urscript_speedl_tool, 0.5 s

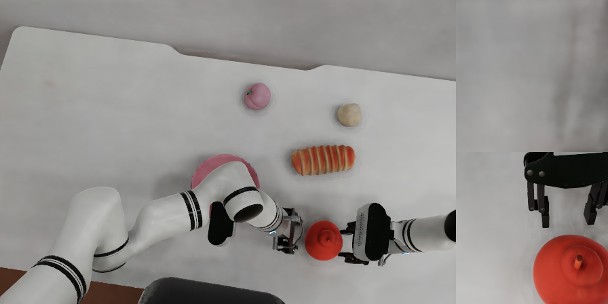R 252 1021 138, -37 93 6, 15 0 99, 41. L 139 1018 156, 38 92 -5, 14 0 99, 44. Camera 1062, 0 95 32, 100 0 0

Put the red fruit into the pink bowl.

speedl(in_tool([0.032, 0.001, 0.012, 0.00, 0.00, 0.00]), a=5) # right
rq_move(78) # right
speedl(in_tool([-0.023, 0.000, 0.011, 0.00, 0.00, 0.00]), a=5) # left
rq_move(63) # left
